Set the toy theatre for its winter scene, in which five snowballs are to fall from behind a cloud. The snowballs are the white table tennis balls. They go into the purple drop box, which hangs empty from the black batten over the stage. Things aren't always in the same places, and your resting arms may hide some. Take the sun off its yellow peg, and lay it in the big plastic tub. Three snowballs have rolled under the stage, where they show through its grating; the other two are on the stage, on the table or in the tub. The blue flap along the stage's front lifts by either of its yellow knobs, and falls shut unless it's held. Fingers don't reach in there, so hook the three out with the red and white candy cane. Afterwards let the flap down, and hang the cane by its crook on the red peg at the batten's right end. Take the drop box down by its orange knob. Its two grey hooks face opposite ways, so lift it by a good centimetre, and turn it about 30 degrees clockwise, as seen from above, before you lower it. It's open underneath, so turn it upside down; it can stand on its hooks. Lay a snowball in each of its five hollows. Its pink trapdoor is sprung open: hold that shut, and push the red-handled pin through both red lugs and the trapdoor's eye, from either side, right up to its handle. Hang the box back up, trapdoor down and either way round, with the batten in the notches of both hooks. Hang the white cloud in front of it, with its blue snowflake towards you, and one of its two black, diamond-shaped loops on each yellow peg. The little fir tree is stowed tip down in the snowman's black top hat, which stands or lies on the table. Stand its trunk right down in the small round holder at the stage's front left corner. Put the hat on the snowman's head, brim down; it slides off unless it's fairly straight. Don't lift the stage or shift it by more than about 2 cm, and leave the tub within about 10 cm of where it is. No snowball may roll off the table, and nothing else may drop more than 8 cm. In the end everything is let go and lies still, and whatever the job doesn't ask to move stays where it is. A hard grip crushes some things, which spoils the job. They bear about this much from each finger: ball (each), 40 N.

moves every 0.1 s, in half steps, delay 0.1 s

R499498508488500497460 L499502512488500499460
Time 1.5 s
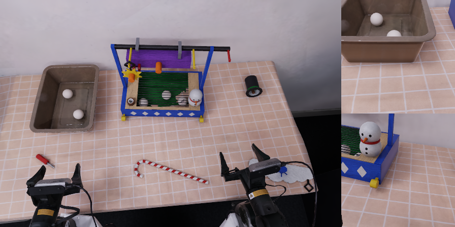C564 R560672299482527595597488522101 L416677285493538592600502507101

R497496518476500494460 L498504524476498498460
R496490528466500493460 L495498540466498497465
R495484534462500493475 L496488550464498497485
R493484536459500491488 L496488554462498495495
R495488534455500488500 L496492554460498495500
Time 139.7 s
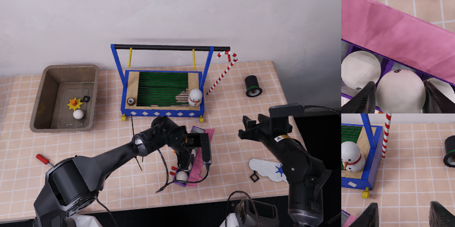C564 R566647316489562577599501514039 L521688300532595501501500400042

L502496500502500500508
L502496502
hold
L502496502
L502496502
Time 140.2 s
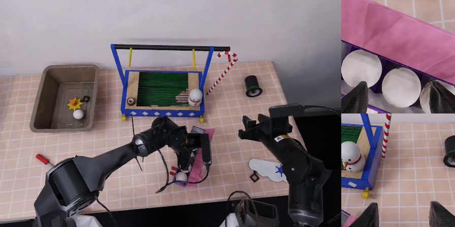C564 R566647316489562577599501514039 L521688300532595501501501400052

hold
L502496502
L502496502
hold
hold
hold
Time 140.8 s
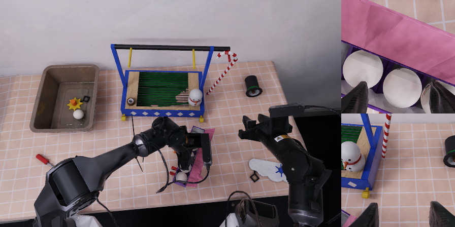C564 R566647316489562577599501514039 L521688300532595501501501400052

hold
L496462500500500498500
L494426500502498496500
L471396506504492494500
L447380510504486494500
L426412516502480498512
L414446525502476500512
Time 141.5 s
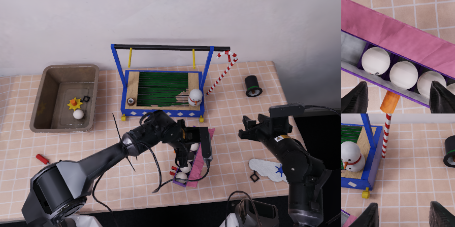C564 R566647316489562577599501514039 L518672301536593506505504400055

L408476525502474502506
L424496516500480504500
L428494518500480502500
L424490522502478500500
L414486525502474500500
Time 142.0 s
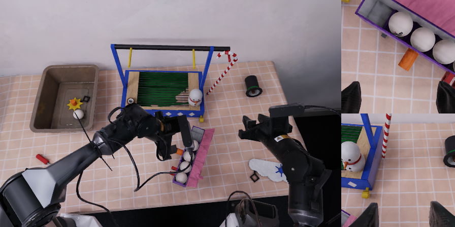C564 R566647316489562577599501514039 L503666305534593512520505402064

L432488521502480500500
L432488521502480500500
L426488520502478500500
L414488523502474500500
L432492519502480500500
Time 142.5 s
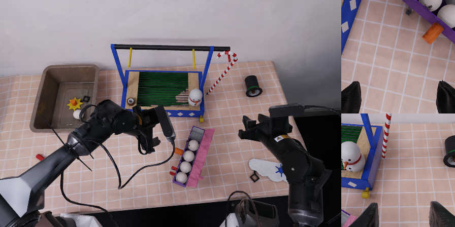C564 R566647316489562577599501514039 L488662310532593519535507407064

L432490519502480500500
L424490518502478502500
L414488521502474502500
L431492515502480502500
L429494512500480502500
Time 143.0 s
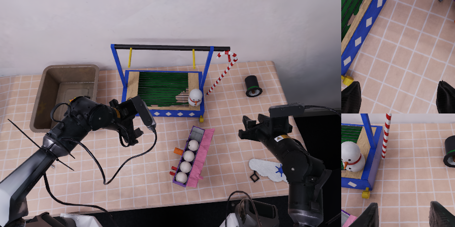C564 R566647316489562577599501514039 L474658315529592527549510414064

L423494512498478502500
L413492515498476500500
L431496509498482502500
L433500507498482502500
L427504510496480502500
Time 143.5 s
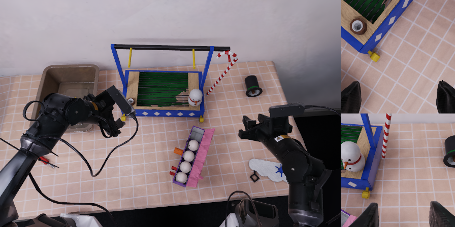C564 R566647316489562577599501514039 L460656320524591533562511422064

L415508515496478502500
L433508509496484500500
L437516509494484500500
L433524513494482500500
L424530518492480499500
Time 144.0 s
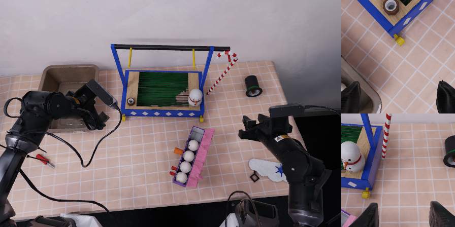C564 R566647316489562577599501514039 L445656324518591536573512433064

L441530513492486499500
L446540518492486499500
L444548522492486499500
L438556527490484499500
L450548522492488499500
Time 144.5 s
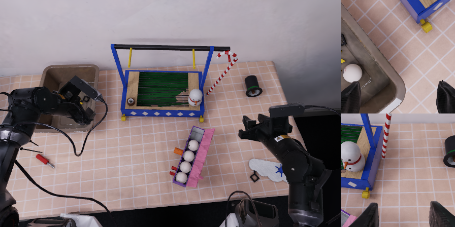C564 R566647316489562577599501514039 L432661329514593535581510442064

L456554521492488499500
L454560522490488497500
L448572524488488497500
L461558517490492497500
L465558517492492499500
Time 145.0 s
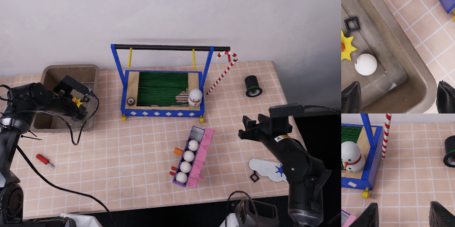C564 R566647316489562577599501514039 L421672334511595530586507449064

L462564519490490499500
L458572523490490499500
L464560519492492497500
L468548520494494498500
L472538518496494498500
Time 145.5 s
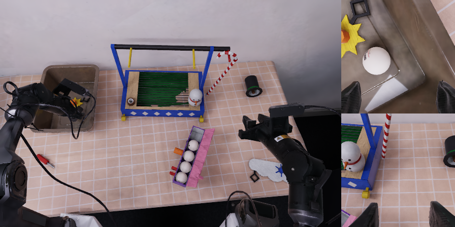C564 R566647316489562577599501514039 L414684337509597524589503454064

L474534518496494500500
L479530514496494500500
L481526511
L481522509
L483520509498498500500
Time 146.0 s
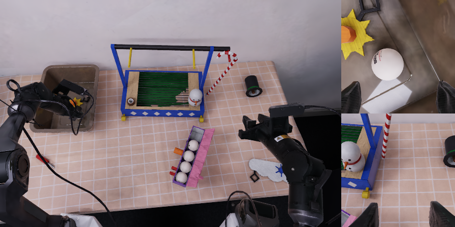C564 R566647316489562577599501514039 L410690340509597522590502456064

L485516507
L487516507498498500500
L485516507
L488514505
L490508503
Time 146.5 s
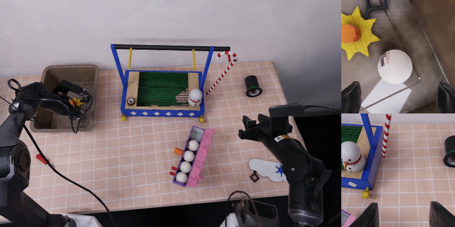C564 R566647316489562577599501514039 L408693341508597521591501458064

L494504502
L494502502
L494504500
L496504500
L496504500
hold
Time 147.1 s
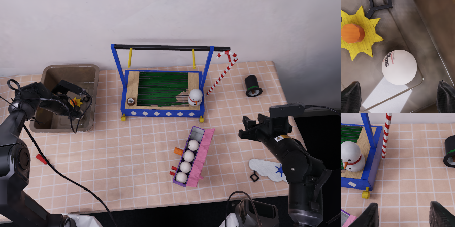C564 R566647316489562577599501514039 L407694342508597521591502458064

hold
hold
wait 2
L504520504498498498500
L505534508
L505540510
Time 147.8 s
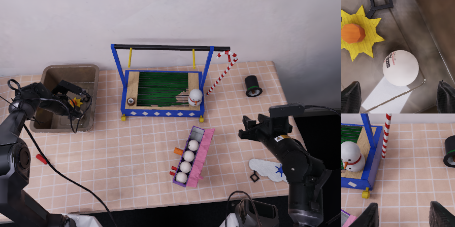C564 R566647316489562577599501514039 L407695342508597521591501458064

L507536509
L508530505
L508526503
L510524501
L510522499
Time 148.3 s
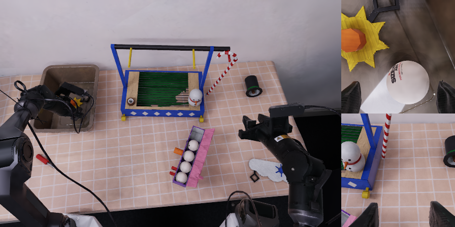C564 R566647316489562577599501514039 L406702345508597521592501460064

L510520499
L510522499
L510520499
L510514497498502500495
L508510495498502500495
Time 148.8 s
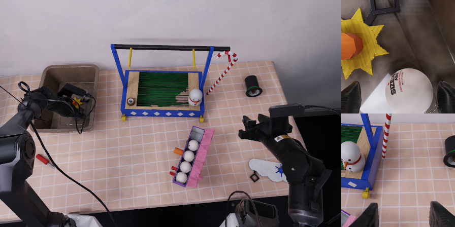C564 R566647316489562577599501514039 L407705345508597521592501460063

L508506495498502500492
L508506495498502500492
L509506493498502500492
L509504493498502500492
L506504494498502500492
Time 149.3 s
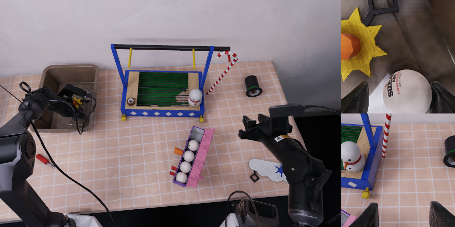C564 R566647316489562577599501514039 L407706345508597521591501459049

L504500498500500500492
L502500498500500500492
L500500498500500500492
L500500500500500500492
L500500500500500500495
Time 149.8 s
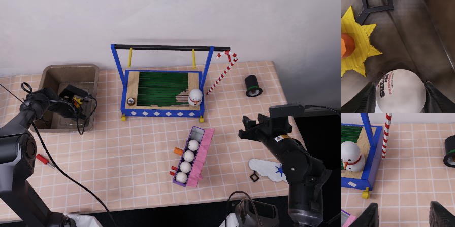C564 R566647316489562577599501514039 L408706345508598520591501459039

L500500500500500500495
L500500500500500500506
hold
hold
hold
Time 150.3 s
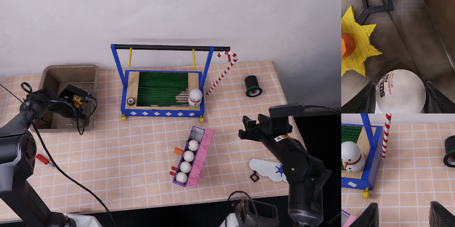C564 R566647316489562577599501514039 L408706345508598520591501459039

L498464494
L495430490
L493392487
L493366487
L517366485502506498500
L544378481502512494500
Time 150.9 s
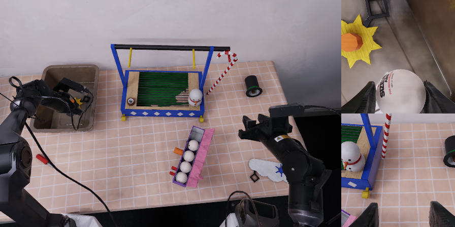C564 R566647316489562577599501514039 L409691344510597521590500457039

L568422479503518490500
L584458481505522488500
L592480483507524487500
L563490487505518492500
L561492491507518493500
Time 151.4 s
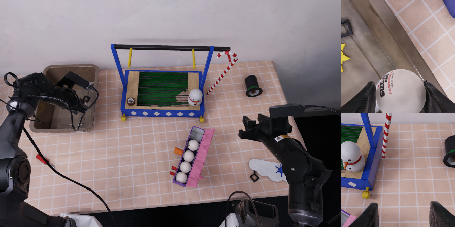C564 R566647316489562577599501514039 L423679340519596521584495446039

L567492491509520491500
L581492488509522489500
L561490493507516491500
L561490493507516491500
L569490489509518491500
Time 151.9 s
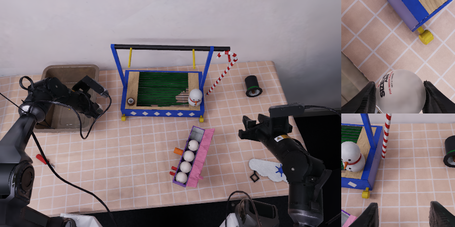C564 R566647316489562577599501514039 L437679338528594521576492436039

L581490488511522489500
L561490491509518493500
L561490491509516493500
L569490489509518491500
L581490486509522489500
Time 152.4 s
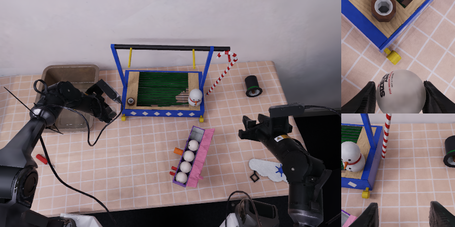C564 R566647316489562577599501514039 L450679335536591521567491426039

L561490491507516491500
L561490491507516491500
L569492489509518491500
L581494486509520489500
L561496489507516491500
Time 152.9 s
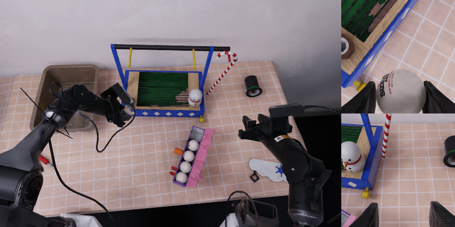C564 R566647316489562577599501514039 L465678333545587520556490417039

L561498491505514490500
L569500489505516490500
L581500486507518491500
L563498491507514493500
L563494493507514491500
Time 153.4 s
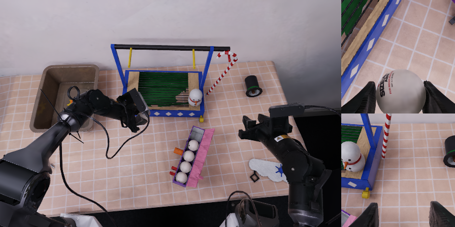C564 R566647316489562577599501514039 L480679329552584517544490411039

L571492494509516489500
L583490495509518487500
L564488497509514491500
L564488497509512491500
L573488496509514489500
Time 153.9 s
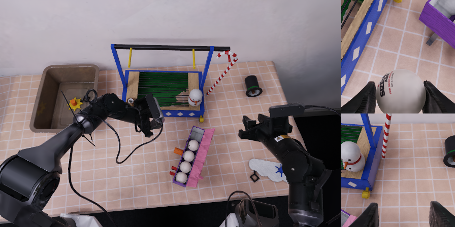C564 R566647316489562577599501514039 L493679326559580514534491406039

L587488493511516487500
L565488495509512489500
L565488495509512489500
L573488494509512489500
L587488493511514487500
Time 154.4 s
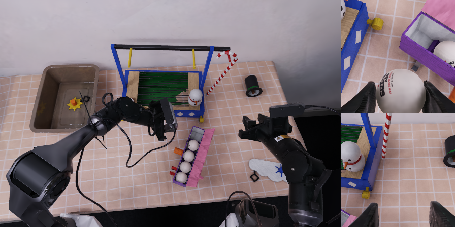C564 R566647316489562577599501514039 L505679324565576512525493403039

L565488493509510489500
L565490493509510489500
L569492495509510489500
L573492496509510487500
L559492495507508489500
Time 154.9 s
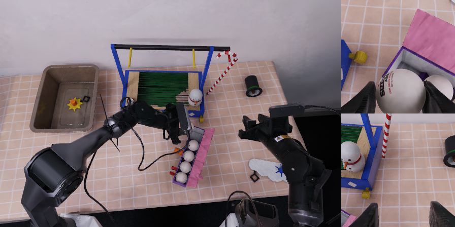C564 R566647316489562577599501514039 L521680321571570510516497401039

L540504499505506492500
L528514504504504494500
L522518504504502494500
L520516504504502494500
L516514501
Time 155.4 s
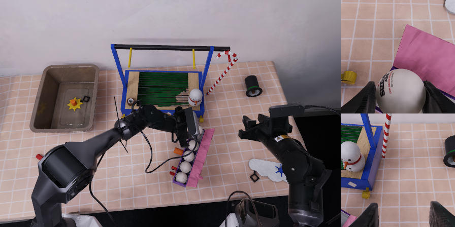C564 R566647316489562577599501514039 L528683320574567509512499401039

L510510501
L506512500
L504514500
L502518500
L502518500
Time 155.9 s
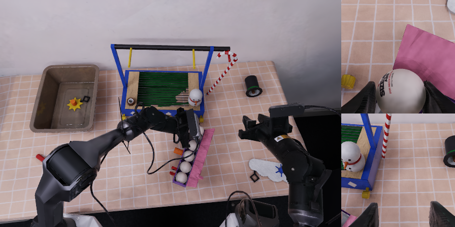C564 R566647316489562577599501514039 L529686320575566509512500401039

L502512500
L502506500
L502502500500502500514
L502500500500502500514
L502500498500500500508
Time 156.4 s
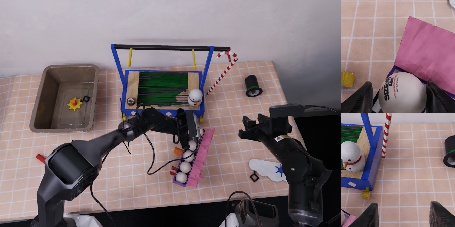C564 R566647316489562577599501514039 L529688321574566510513501401048

hold
hold
hold
hold
hold
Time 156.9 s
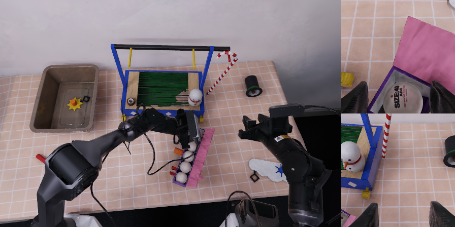C564 R566647316489562577599501514039 L529688320574566510512501401052

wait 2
L496460500
L490424499
L466402495494494502495
L444394494490490505495
L422434492483480509492
L412476495481474513492
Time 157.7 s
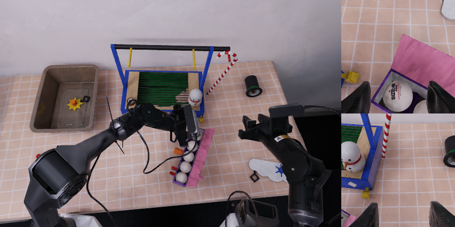C564 R566647316489562577599501514039 L526677319573568510514499401048

L418504493481476515492
L417518489481474515492
L413518489481472515494
L419514489483474513500
L416512491483472511500
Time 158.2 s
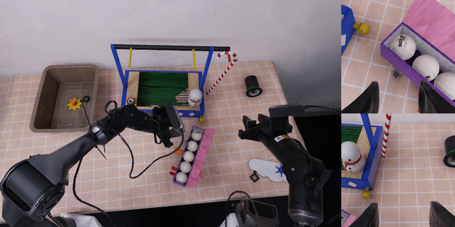C564 R566647316489562577599501514039 L508676317563576513534488407033

L414512491483470511500
L420512492485472511500
L418512491485470511500
L414514491485468511500
L420512492487470509500
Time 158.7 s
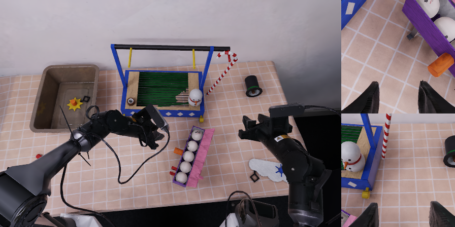C564 R566647316489562577599501514039 L492679314554583516552482417033

L418514491487468509500
L414514491489466509500
L424512494491470509500
L422512496491468509500
L416512495491464507500
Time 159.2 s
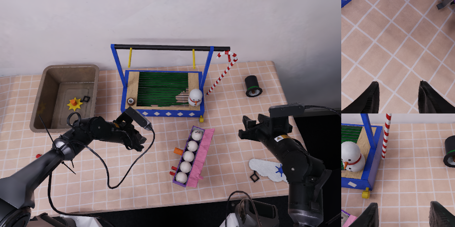C564 R566647316489562577599501514039 L477682312545587519568479430033

L426510496491468507500
L424512496493466507500
L418514495493462507500
L430512494494468506500
L426512496494466506500
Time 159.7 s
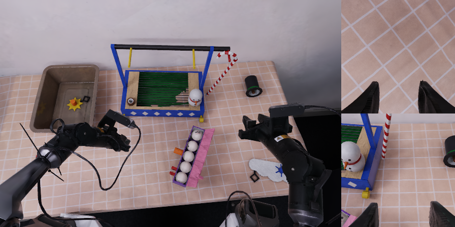C564 R566647316489562577599501514039 L461685309535591522585479451033

L420512496493462507500
L434508497496468506500
L430510494495464508500
L422512494495460508500
L434510497496466506500
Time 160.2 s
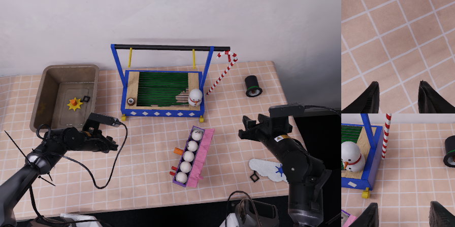C564 R566647316489562577599501514039 L447687307525594524594481472033

L430510496496466506500
L424510494496462506500
L438508493498468504500
L434510493498464506500
L424510492498460506500
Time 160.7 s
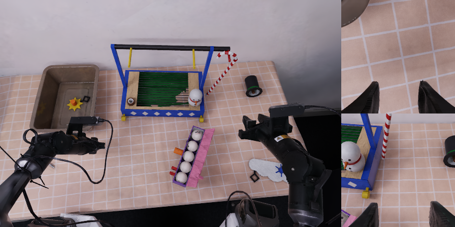C564 R566647316489562577599501514039 L434690305516596525599484497033

L412512491495452508500
L409514489493450507500
L409514489493450507500
L409514487493450507500
L409516485493448507500
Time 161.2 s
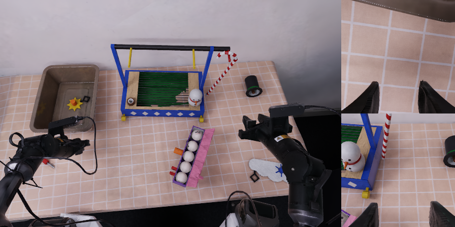C564 R566647316489562577599501514039 L418692303504597523595489529033

L409518483493448507500
L409518483494448506500
L409518483494450506500
L413516485494454506500
L423512488494458506500
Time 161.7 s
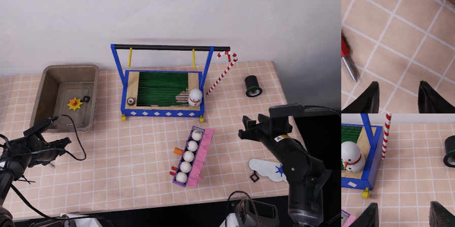C564 R566647316489562577599501514039 L401695299493598518579495561033

L434508493496466506500
L456502500500478504500
L464500501500482504500
L464500501500484504500
L464500501500484504500
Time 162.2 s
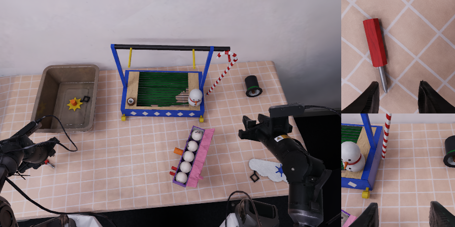C564 R566647316489562577599501514039 L392697296488599512566499575033

L466500501500486504500
L470500502502486504500
L472500502502488504500
L472498504502488504500
L472498504500488504500
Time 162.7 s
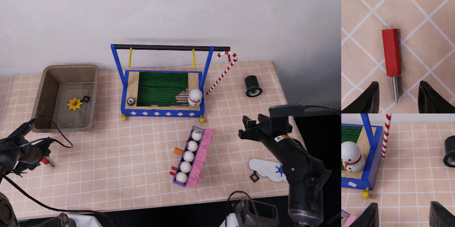C564 R566647316489562577599501514039 L388698295486599510560500580033

L476498504502490504500
L482498503502494502500
L488498503
L490498505
L492498505
